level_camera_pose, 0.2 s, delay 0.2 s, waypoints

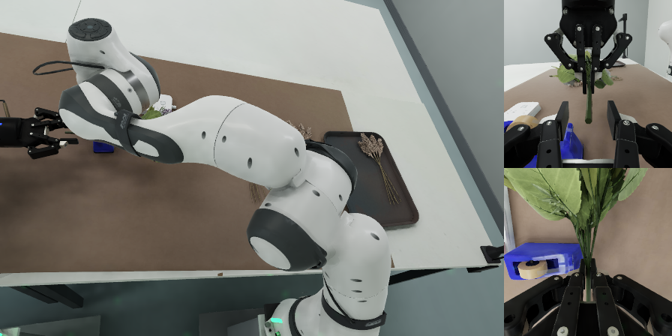R -188 727 496, -2 100 7, 19 7 -98, 9. L -275 727 481, 98 -1 18, 18 7 -98, 46. Camera 851, 23 82 52, 96 -27 0
R453682374498600507519507402009 L431682370598499518518507402046

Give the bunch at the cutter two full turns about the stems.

R453682374499600507519507402000 L431681369598500519519509402004
